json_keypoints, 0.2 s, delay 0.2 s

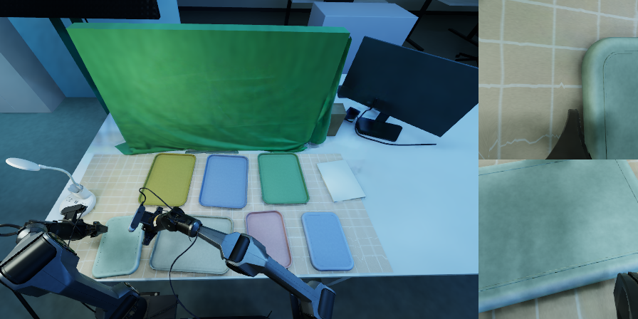R 258 329 52, 11 70 -70, 99 -14 1, 0. L 243 508 58, 34 -21 -91, 7 -96 25, 60. Camera -43 -36 870, 63 -2 -78, 0 -100 2
{"right": {"points": [244.8, 244.3, 135.8, 248.4, 330.3, 51.6, 268.1, 327.4, 51.8]}, "left": {"points": [202.1, 534.0, 167.5, 246.3, 469.6, 68.0, 240.3, 546.9, 47.6]}}

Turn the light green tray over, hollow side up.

{"right": {"points": [245.1, 244.0, 109.8, 246.6, 326.5, 22.1, 266.4, 323.6, 22.0]}, "left": {"points": [202.7, 533.0, 134.3, 240.1, 462.3, 36.4, 231.6, 537.0, 11.3]}}
